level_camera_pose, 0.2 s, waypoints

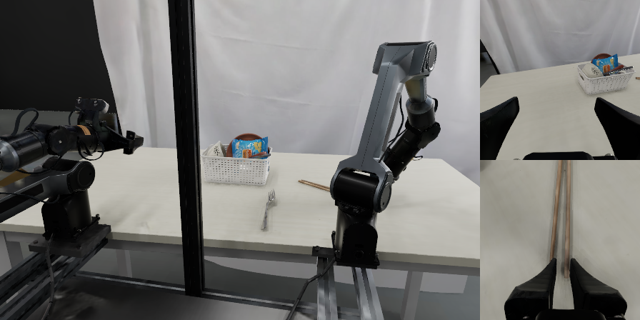R 365 387 885, -43 88 18, 66 17 73, 17. L -304 219 853, 32 22 92, 93 9 -34, 100. Camera 413, 0 31 95, 100 0 0
R591597471457588518566517573017 L424555463532522592593509466100

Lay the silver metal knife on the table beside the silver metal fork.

R584585474466592519565509576016
